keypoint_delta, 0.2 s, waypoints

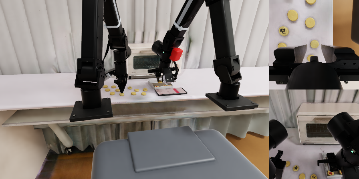R 147 311 845, -9 93 37, 97 -1 26, 24. L -62 319 732, 3 100 1, 0 1 -100, 39. Camera 352, 0 40 92, 100 0 0

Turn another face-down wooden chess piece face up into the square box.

R500502499508499505488500499 L501504500499501494499501503
